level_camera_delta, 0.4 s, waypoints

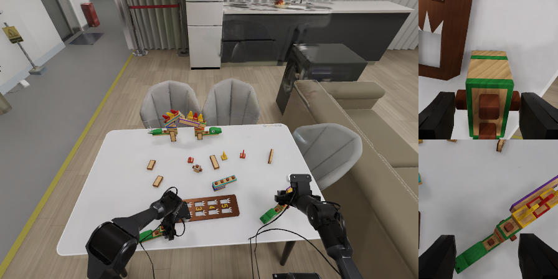R 310 675 353, 0 74 67, 100 0 0, 51. L -187 864 290, -24 97 -9, 32 -1 -95, 54. Camera 907, 0 72 69, 100 0 0

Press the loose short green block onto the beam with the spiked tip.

R493493508499496500501 L500501500500500500526
